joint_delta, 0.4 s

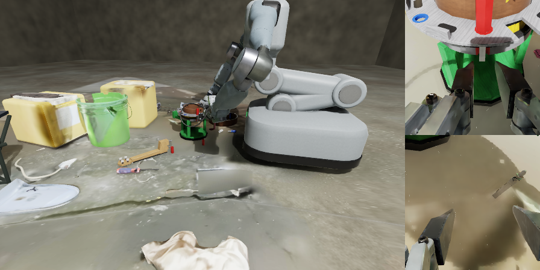R joints -16 40 -84 54 26 38 2, 459 -289 63, 50 61 -62, 86 -24 46, 60. L joints 56 -32 38 -99 -30 -15 -1, 325 58 176, 51 -74 -43, -83 -56 -3, 20. Camera 43 1275 603, 20 -89 -40, -98 -22 0

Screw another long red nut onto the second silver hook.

R384534632463752508408501 L500500500500500500500501
